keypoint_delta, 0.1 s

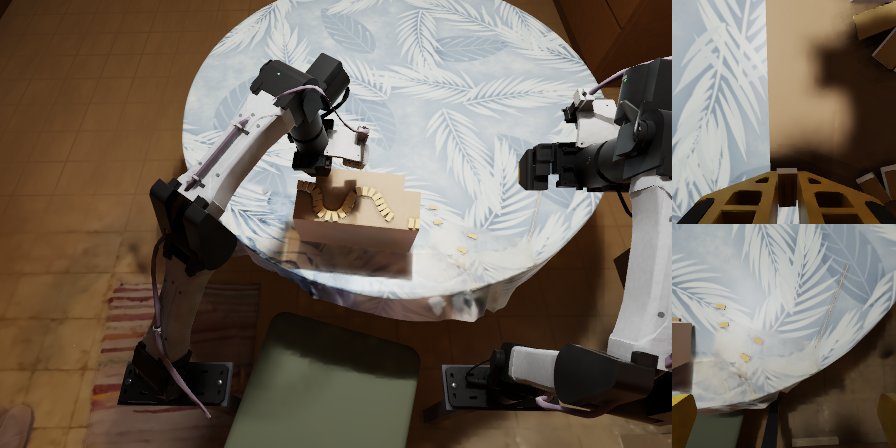R 341 528 379, 3 87 50, 100 -2 -3, 94. L -41 657 496, 16 98 14, -12 16 -98, 8. Camera 841, -2 87 49, 100 2 0

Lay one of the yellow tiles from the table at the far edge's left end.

R500500500 L504511503496501501495503492
